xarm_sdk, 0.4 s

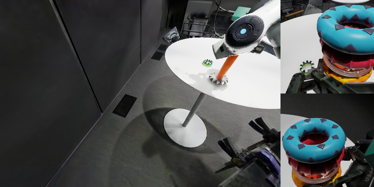R 555 -137 218, 31 -86 -40, -94 -34 -2, 86. Camera 282 521 452, 62 -29 -73, -42 -91 0
arm.set_servo_cartesian([555.0, -136.7, 217.6, -177.6, -66.5, -72.6])
arm.set_gripper_position(828)

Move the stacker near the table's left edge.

arm.set_servo_cartesian([564.8, -133.6, 220.5, -179.9, -67.4, -72.5])
arm.set_gripper_position(443)
